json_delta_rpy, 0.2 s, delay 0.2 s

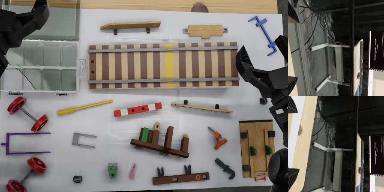R 471 -330 130, 92 26 -29, 27 -96 -3, 94. L 569 200 167, 92 -24 -32, -24 -97 3, 94. Camera 295 -1 699, 7 -10 -99, -1 -100 9

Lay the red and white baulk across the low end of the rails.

{"left": {"position": {"x": -14.9, "y": -13.6, "z": -2.2}, "rotation": {"roll": 0.9, "pitch": 1.8, "yaw": -4.6}, "grip": 0.99}}
